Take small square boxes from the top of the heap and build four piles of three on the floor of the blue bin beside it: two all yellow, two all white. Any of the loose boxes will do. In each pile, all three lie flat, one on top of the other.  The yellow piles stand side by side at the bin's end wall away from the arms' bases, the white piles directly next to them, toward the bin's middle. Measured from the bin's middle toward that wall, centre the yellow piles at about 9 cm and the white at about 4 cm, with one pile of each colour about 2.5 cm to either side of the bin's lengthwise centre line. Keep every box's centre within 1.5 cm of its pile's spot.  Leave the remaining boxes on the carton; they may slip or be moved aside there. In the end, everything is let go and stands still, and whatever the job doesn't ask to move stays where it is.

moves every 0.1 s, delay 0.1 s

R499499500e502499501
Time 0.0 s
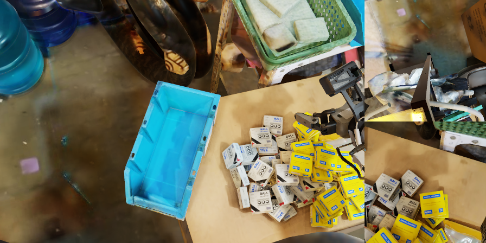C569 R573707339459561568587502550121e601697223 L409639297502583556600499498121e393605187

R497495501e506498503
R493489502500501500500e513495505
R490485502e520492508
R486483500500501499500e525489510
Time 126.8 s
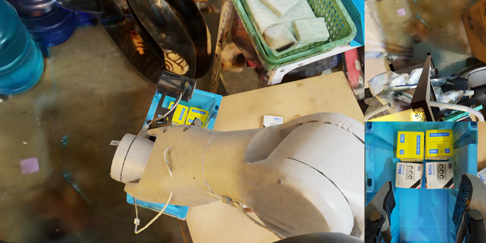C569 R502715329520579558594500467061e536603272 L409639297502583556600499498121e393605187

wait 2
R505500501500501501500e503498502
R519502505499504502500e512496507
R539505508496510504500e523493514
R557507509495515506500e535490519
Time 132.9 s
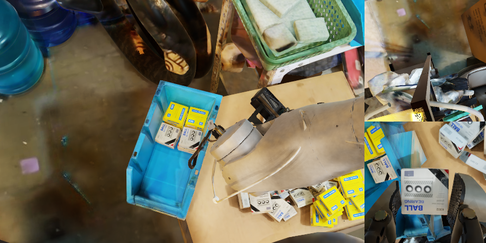C569 R526715318500592539570528434049e576595284 L409639297502583556600499498121e393605187

R466497516504487497490
R466498515504487497490
R466500517505488498490
R466504516504489498490
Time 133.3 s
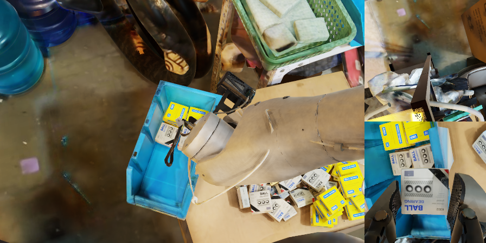C569 R514714325496590544582528450049e567597284 L409639297502583556600499498121e393605187

R466506515504489498490
R470515513504490499490
R474524511503491499490
R478529510502492498490
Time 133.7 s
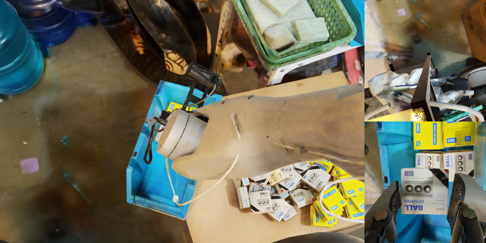C569 R501717331491587549589529464049e558603284 L409639297502583556600499498121e393605187

R486533506501496498490
R494537503
R497531501
R498522501
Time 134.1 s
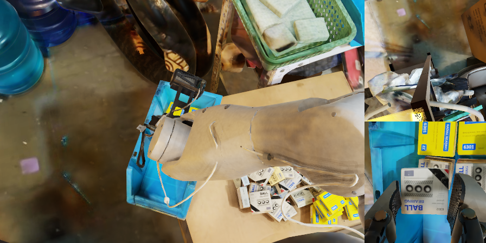C569 R497730334491586550591527469049e552614285 L409639297502583556600499498121e393605187

R498513501e502514503
R499509500e504511504
R499504500500500501514
R499501500500500501511
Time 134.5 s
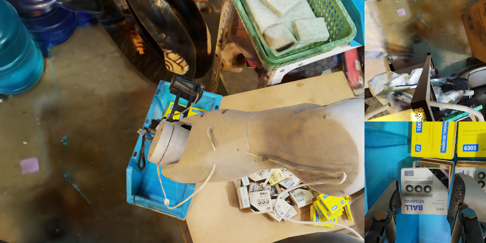C569 R496735334491586549591527469049e551620286 L409639297502583556600499498121e393605187

R499500500500500500508
hold
hold
hold
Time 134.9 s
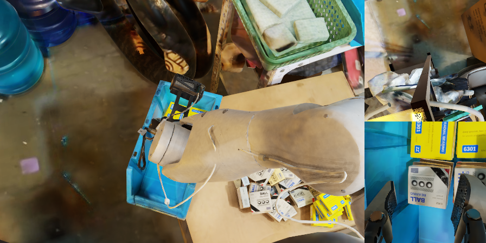C569 R496735334491586549591527469058e552619286 L409639297502583556600499498121e393605187

R499491498
R500481497
R503468497501500498500
R506462497502500495500
R507460496505501489540
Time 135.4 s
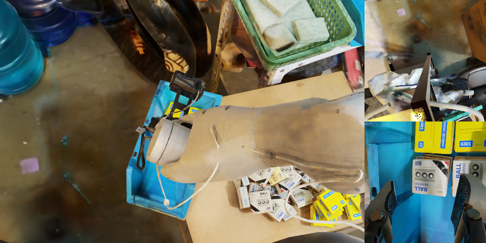C569 R497727333493587550592525469058e552613285 L409639297502583556600499498121e393605187

R508460495506502483540
R505458490506501482540
R505454491507501483530
R502472495505500490518e492489490
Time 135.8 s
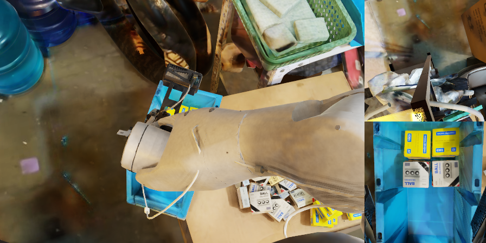C569 R502710330516582556594505467107e547603280 L409639297502583556600499498121e393605187

R497490499502499497507e500499499
hold
hold
hold
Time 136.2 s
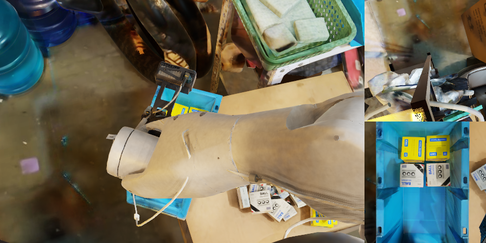C569 R502706329520579558594500467119e545601278 L409639297502583556600499498121e393605187

hold
hold
hold
hold
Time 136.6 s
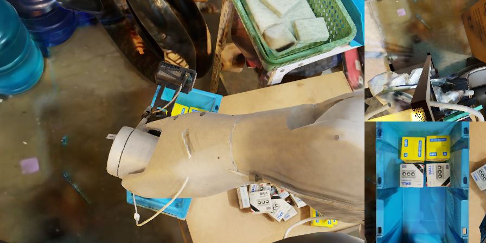C569 R502706329520579558594500467119e545601278 L409639297502583556600499498121e393605187

hold
hold
hold
hold
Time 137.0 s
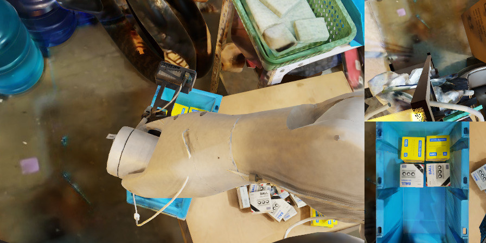C569 R502706329520579558594500467119e545601278 L409639297502583556600499498121e393605187

hold
hold
hold
hold
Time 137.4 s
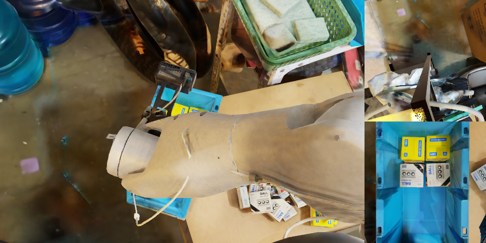C569 R502706329520579558594500467119e545601278 L409639297502583556600499498121e393605187

done
